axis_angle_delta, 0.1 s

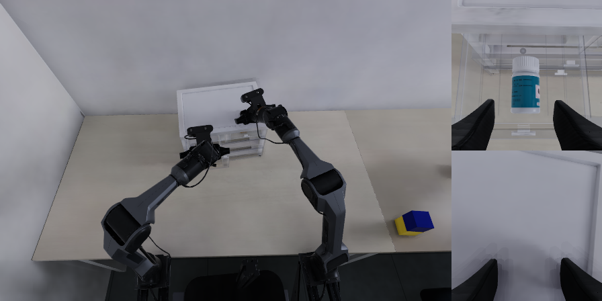R 528 -69 243, 66 29 -70, 40 -92 0, 51. L 348 99 247, 53 9 -84, 12 -99 -3, 50. Camera -113 30 1018, 52 -1 -85, -2 -100 -1

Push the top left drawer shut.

right position: -0.3 0.0 -1.0; rotation: -0.31 0.95 0.01 1.6; gripper: 5.2
left position: -3.4 -0.5 0.3; rotation: 0.03 -1.00 0.06 6.2; gripper: 5.2
